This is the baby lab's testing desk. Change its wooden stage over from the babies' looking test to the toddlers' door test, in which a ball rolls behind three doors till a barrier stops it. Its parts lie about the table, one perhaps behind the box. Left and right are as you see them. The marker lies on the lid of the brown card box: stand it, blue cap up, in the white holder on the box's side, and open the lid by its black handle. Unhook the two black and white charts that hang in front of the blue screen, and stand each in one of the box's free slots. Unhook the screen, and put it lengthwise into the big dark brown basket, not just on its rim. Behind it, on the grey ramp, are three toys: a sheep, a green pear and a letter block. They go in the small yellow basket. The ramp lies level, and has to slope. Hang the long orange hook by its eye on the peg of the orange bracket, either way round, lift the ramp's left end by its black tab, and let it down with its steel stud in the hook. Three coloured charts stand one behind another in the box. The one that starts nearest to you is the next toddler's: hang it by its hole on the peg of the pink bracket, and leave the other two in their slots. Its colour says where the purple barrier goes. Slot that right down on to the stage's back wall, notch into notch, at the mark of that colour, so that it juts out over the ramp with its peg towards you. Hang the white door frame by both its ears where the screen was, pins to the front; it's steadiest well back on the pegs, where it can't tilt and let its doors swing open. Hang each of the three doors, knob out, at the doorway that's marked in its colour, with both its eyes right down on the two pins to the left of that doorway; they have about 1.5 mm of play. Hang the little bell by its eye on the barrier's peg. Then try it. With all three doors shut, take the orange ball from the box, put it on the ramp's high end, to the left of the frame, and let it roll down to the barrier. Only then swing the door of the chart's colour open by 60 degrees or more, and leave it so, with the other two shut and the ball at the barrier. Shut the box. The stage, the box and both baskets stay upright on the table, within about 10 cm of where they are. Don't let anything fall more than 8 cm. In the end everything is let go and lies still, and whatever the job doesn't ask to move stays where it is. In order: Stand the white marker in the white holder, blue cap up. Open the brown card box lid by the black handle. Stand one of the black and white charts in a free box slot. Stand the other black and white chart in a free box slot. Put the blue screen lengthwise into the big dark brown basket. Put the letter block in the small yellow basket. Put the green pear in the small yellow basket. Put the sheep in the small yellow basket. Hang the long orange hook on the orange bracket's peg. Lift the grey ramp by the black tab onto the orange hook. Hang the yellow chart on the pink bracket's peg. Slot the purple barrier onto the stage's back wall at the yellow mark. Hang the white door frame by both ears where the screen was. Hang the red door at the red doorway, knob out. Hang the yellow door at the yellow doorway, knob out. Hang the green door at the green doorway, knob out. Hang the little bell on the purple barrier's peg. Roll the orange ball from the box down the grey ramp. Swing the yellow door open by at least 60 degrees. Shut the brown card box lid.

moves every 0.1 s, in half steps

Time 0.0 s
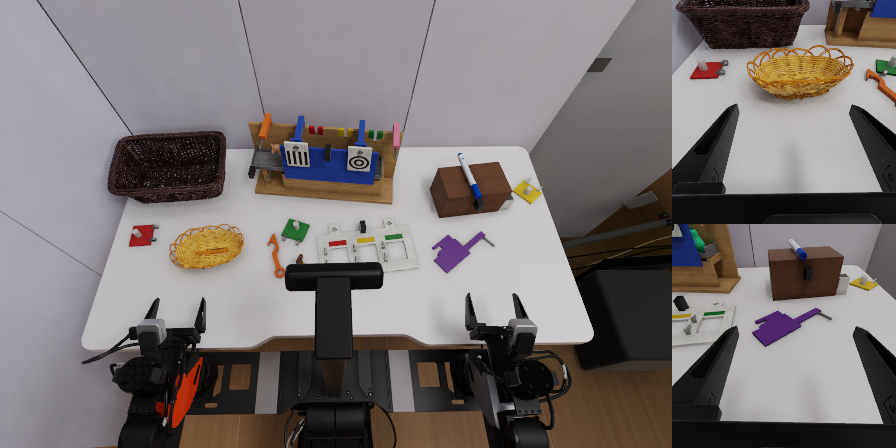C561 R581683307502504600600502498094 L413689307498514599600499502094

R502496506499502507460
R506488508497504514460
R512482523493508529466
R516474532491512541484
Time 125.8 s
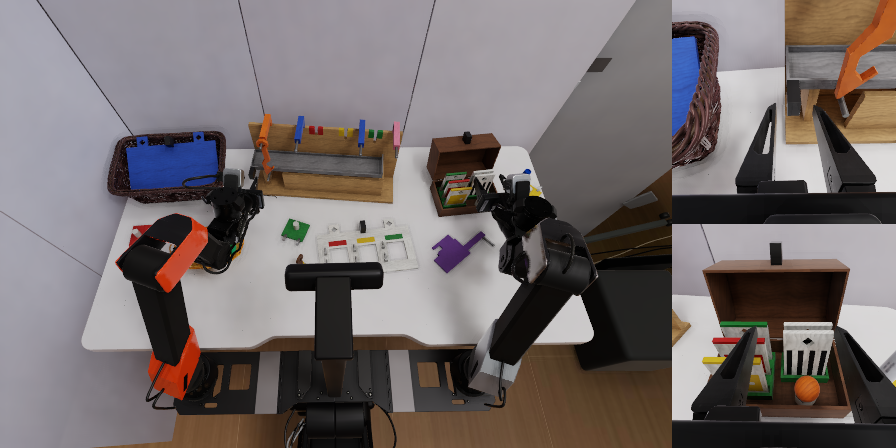C561 R595683384488514598599502512063 L443688389509525596600500491029

L503516544
L502516532
L503510516
L500504506
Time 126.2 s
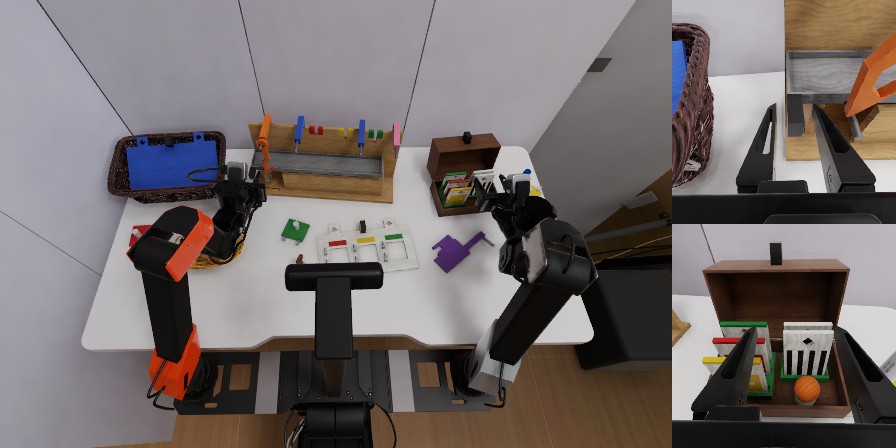C561 R595683384488514598599502512063 L443691396509525596600501491029

L500502500500500500472
L500500500500500500472
L500500500500500500486
L500500500500500500490
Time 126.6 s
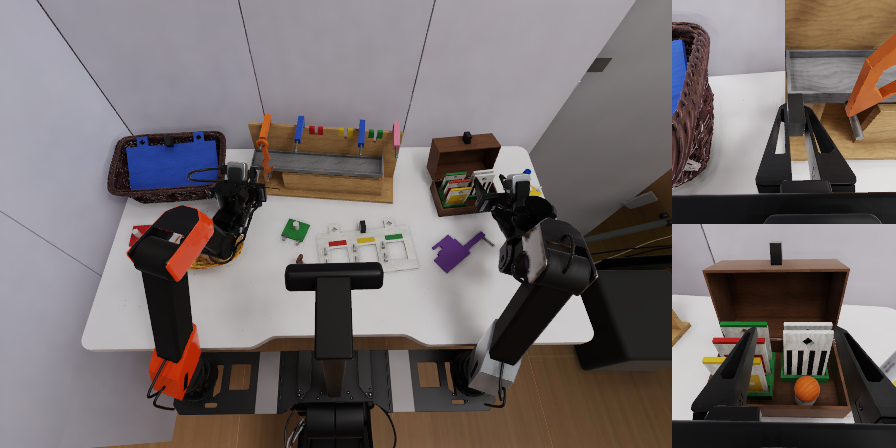C561 R595683384488514598599502512063 L443691396509525596600501491012

L500498500500500500490
L500500500500500500490
L502488499501500502490
L504476498502500506490
L504464498502500510490
L504456498503500512490
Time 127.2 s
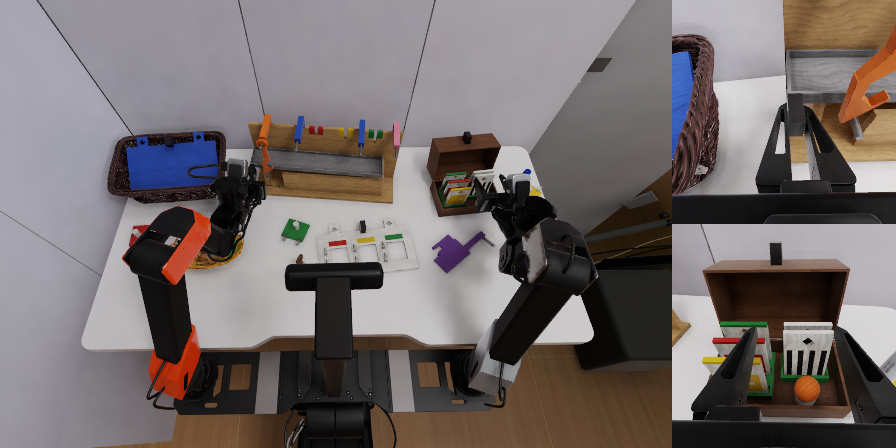C561 R595683384488514598599502512063 L443687396508526596599505491012

L504454498503500512490
L504456498503500512490
L506462498502500510490
L506466498502500510490
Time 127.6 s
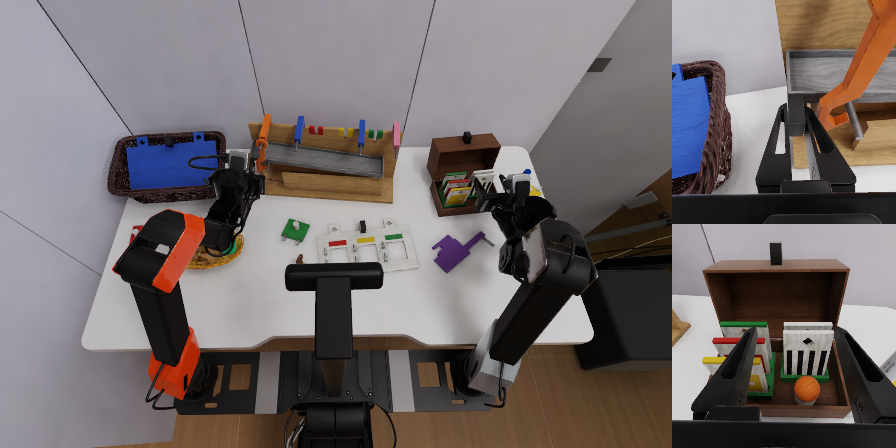C561 R595683384488514598599502512063 L444681396506525597599512491012

L504470498503500507490
L504474498502500506490
L503482497
L503488497
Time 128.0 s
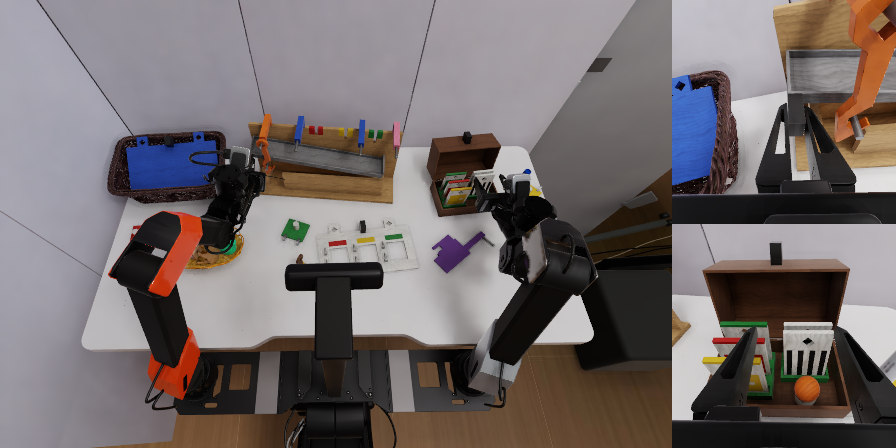C561 R595683384488514598599502512063 L444678396505525597598516491012

L501492497
L501492497
L499502498
L497512499499500498490
L498518501500500494490
L496522500499498492490
